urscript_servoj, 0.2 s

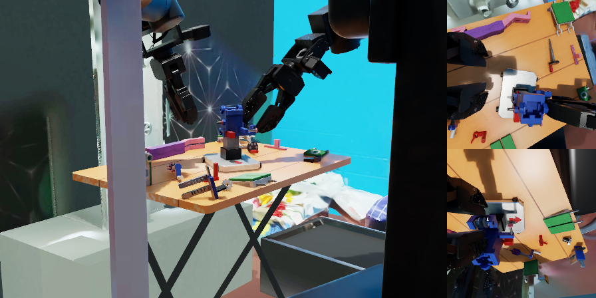R joints -53 -56 87 -112 41 -11 29, 355 -35 100, 18 61 -77, 20 74 64, 27. L joints -55 39 -69 -97 -2 39 -69, 446 97 113, -6 -34 -94, -98 18 0, 29. Camera -696 858 311, 78 -60 -20, -61 -79 0
servoj([-0.9202, -0.9731, 1.5211, -1.9518, 0.7082, -0.1879, 0.5021]) # right
rq_move(173) # right
servoj([-0.9525, 0.6799, -1.2112, -1.6927, -0.0380, 0.6749, -1.2090]) # left
rq_move(165) # left

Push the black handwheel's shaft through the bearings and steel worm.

servoj([-0.9280, -1.0045, 1.5167, -1.9790, 0.6975, -0.1969, 0.5050]) # right
rq_move(144) # right
rq_move(162) # left
